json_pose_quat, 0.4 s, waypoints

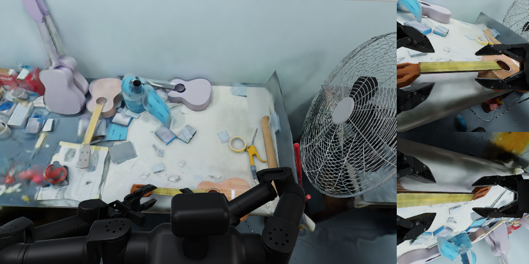R 259 74 85, 59 60 -54, 70 -6 71, 66. L 265 203 77, 54 -61 -58, -71 5 -71, 66. Camera -44 1 1249, 49 0 -87, 3 -100 1
{"right": {"position": [0.259, 0.074, 0.085], "rotation": [0.048, 0.547, 0.685, 0.479], "gripper": 0.066}, "left": {"position": [0.265, 0.203, 0.077], "rotation": [0.045, -0.516, 0.724, -0.456], "gripper": 0.066}}

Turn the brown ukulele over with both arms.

{"right": {"position": [0.258, 0.073, 0.079], "rotation": [0.048, 0.547, 0.685, 0.478]}, "left": {"position": [0.265, 0.203, 0.078]}}
